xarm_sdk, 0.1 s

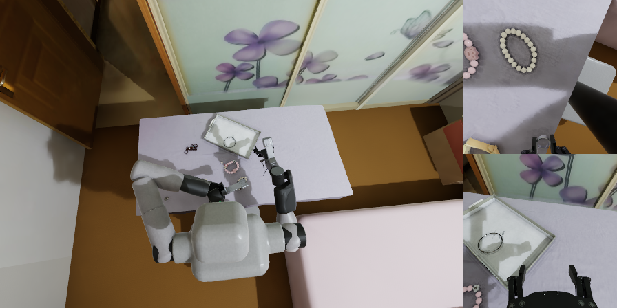R 460 -226 132, 80 9 -60, 13 -99 3, 70. L 198 33 58, -1 0 -100, -93 -38 1, 20. Camera 44 -22 1285, 32 -2 -95, -9 -100 -1
right.set_servo_cartesian([460.1, -225.8, 131.9, 177.2, -53.1, 9.9])
right.set_gripper_position(849)
left.set_servo_cartesian([197.6, 32.9, 57.8, 179.6, 0.3, -67.9])
left.set_gripper_position(247)

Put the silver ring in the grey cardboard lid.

right.set_gripper_position(850)
left.set_servo_cartesian([234.4, 25.5, 67.7, 181.2, -1.1, -67.3])
left.set_gripper_position(0)
